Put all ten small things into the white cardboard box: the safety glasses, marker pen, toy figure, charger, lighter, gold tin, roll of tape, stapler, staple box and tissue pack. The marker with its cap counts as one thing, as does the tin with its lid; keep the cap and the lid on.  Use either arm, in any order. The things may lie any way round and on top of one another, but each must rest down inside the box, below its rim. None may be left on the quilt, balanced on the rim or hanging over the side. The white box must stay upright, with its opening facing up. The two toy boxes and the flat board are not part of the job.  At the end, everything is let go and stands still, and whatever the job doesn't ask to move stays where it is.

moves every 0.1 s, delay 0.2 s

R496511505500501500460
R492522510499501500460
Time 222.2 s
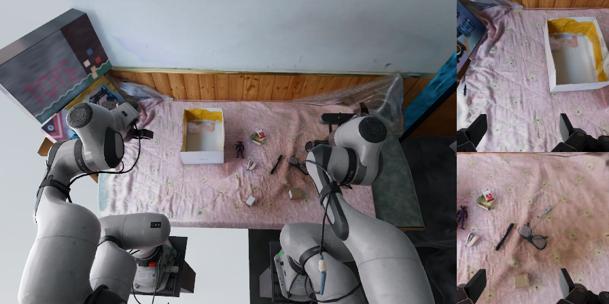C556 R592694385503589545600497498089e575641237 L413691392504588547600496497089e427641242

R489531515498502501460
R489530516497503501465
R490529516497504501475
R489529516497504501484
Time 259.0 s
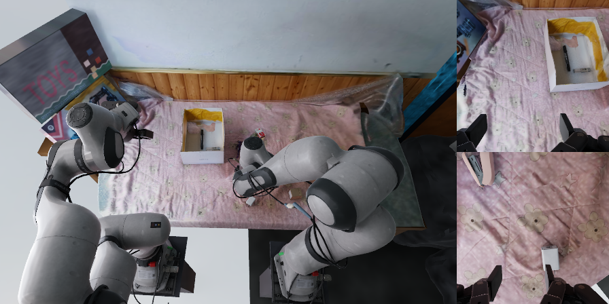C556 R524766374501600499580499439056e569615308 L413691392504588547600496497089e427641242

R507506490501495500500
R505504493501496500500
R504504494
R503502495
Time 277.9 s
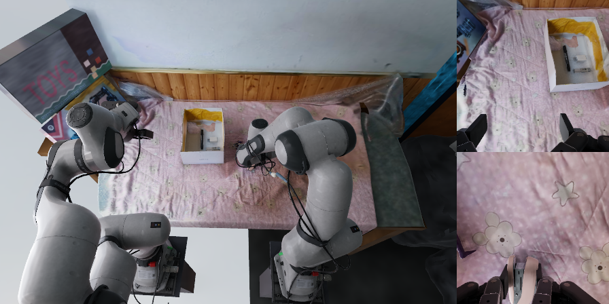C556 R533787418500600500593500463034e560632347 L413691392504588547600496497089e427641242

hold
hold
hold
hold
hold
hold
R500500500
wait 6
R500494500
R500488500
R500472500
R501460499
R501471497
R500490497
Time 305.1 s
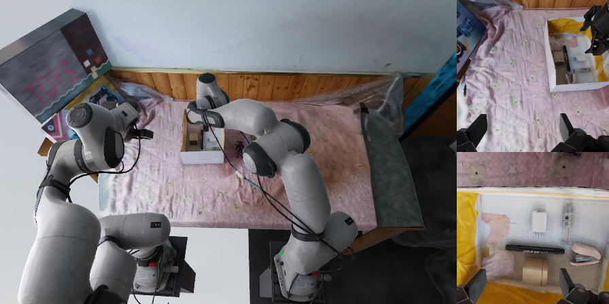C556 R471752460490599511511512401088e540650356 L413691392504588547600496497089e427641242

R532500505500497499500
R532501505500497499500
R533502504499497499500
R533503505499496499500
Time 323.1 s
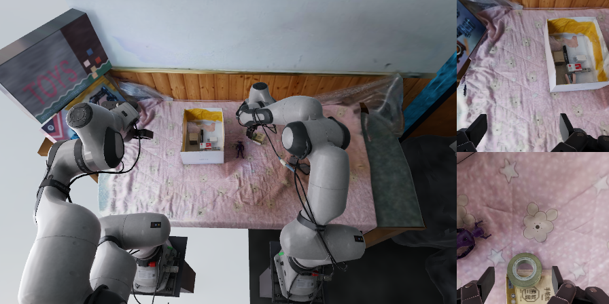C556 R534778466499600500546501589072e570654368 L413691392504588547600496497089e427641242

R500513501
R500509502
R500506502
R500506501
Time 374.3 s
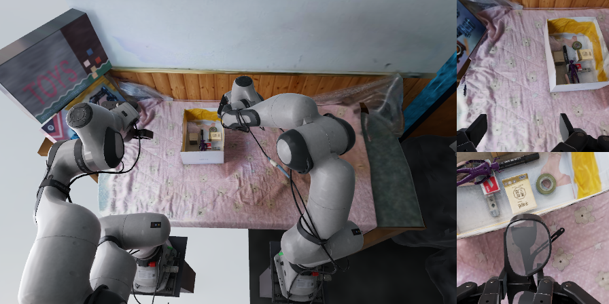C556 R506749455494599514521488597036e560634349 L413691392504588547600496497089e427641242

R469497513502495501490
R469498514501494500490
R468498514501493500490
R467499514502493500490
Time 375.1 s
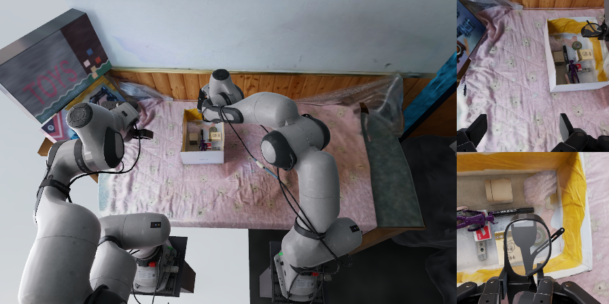C556 R479747467489598519503482598036e550647359 L413691392504588547600496497089e427641242

R470516512502494500490
R475520512501497501490
R483528510
R487532507
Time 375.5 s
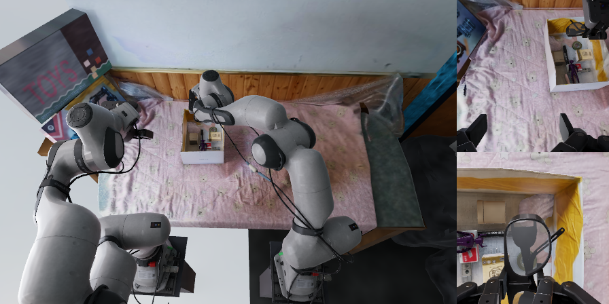C556 R467753472487597520495479598036e544658363 L413691392504588547600496497089e427641242

R490533506
R493529504
R498524503
R500518502
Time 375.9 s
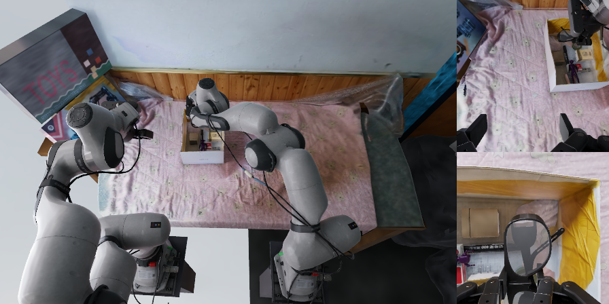C556 R463766473487597520495479598036e540668367 L413691392504588547600496497089e427641242

R500515502
R499513501
R499511501
R499508501
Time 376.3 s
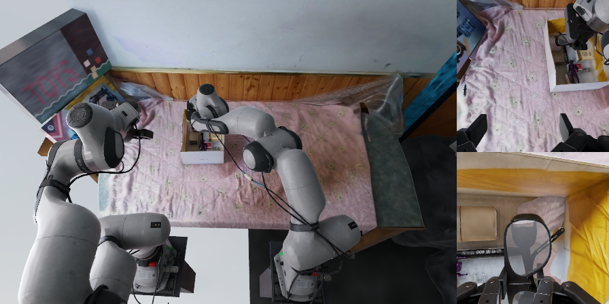C556 R464773473487597520495479598036e539673368 L413691392504588547600496497089e427641242

R499504502
R499505502
R499507501
R499509501
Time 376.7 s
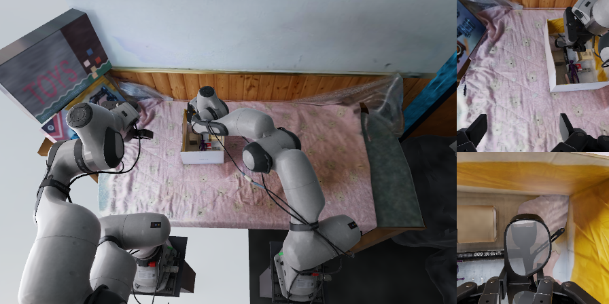C556 R463775473486597520495479598036e539674368 L413691392504588547600496497089e427641242

R499507502
R500503502
hold
hold
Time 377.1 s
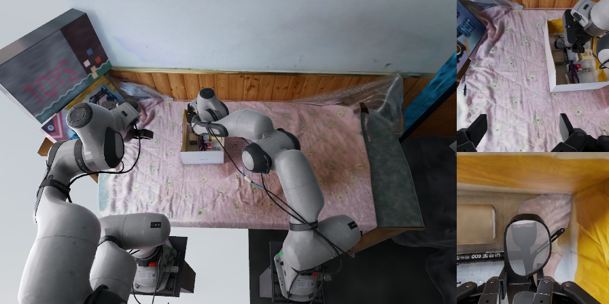C556 R463778473487597520495479598036e539676368 L413691392504588547600496497089e427641242

hold
R499501501500499500516
R499501500500499500516
R500493500500500500516
R500485500500500500510
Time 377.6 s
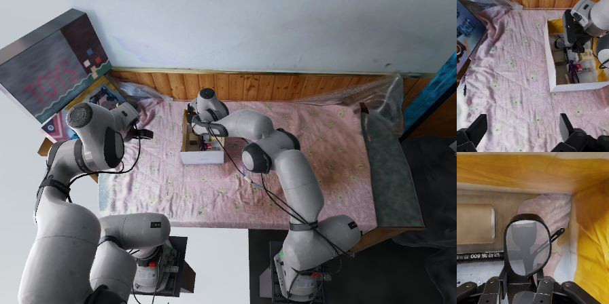C556 R463778474486597520494479598039e539676368 L413691392504588547600496497089e427641242

R500468499
R501459497
R501449497
R501446497
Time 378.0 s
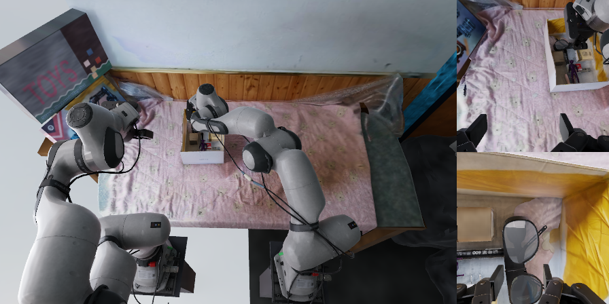C556 R463766474487597521494478597052e539670367 L413691392504588547600496497089e427641242

R501445498
R500445498
R500449498
R500454498
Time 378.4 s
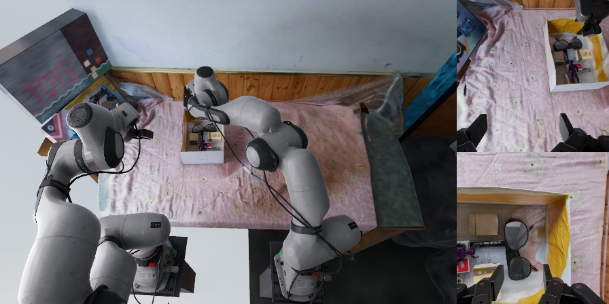C556 R463742474487597521494478597052e541661363 L413691392504588547600496497089e427641242

R500476499
R500495499
R499506499
R499503500
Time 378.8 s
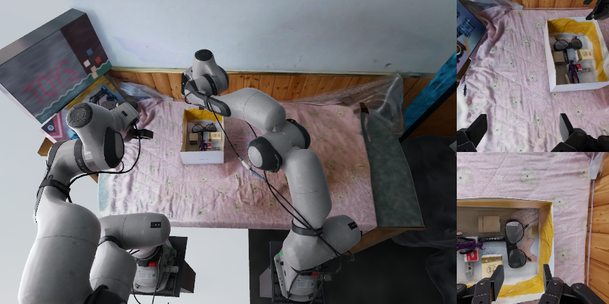C556 R464729474487597521494479598052e542657362 L413691392504588547600496497089e427641242

hold
hold
hold
hold
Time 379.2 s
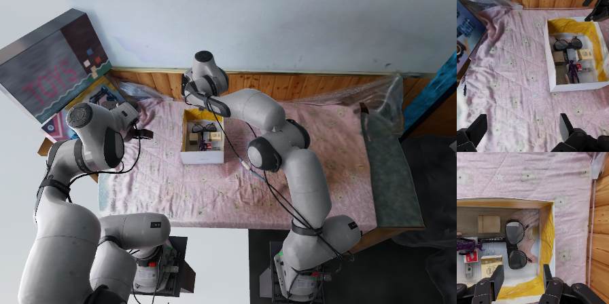C556 R463730474487597521494478597052e542658362 L413691392504588547600496497089e427641242

hold
hold
hold
hold
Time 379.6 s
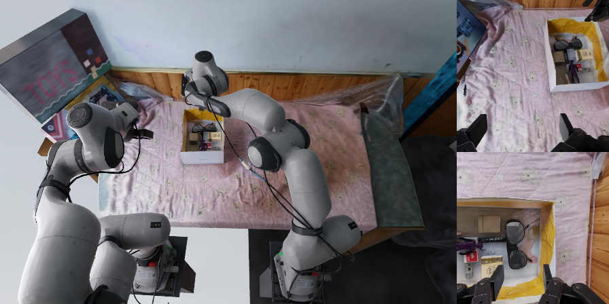C556 R463730474487597521494478597052e542658362 L413691392504588547600496497089e427641242

hold
hold
hold
hold
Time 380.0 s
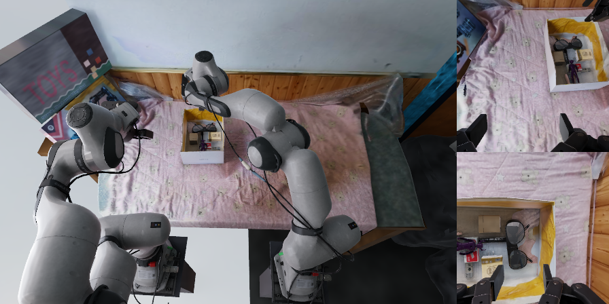C556 R463730474486597520494479597052e542657362 L413691392504588547600496497089e427641242

hold
hold
hold
hold
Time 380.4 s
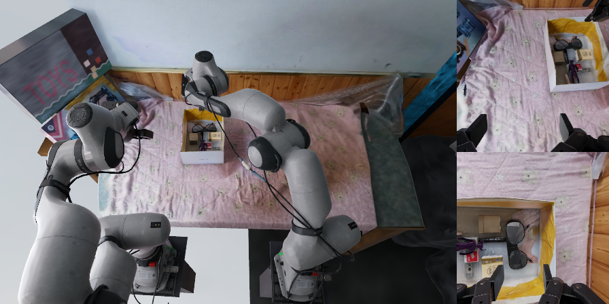C556 R463730474486597520494479597052e542657362 L413691392504588547600496497089e427641242

done
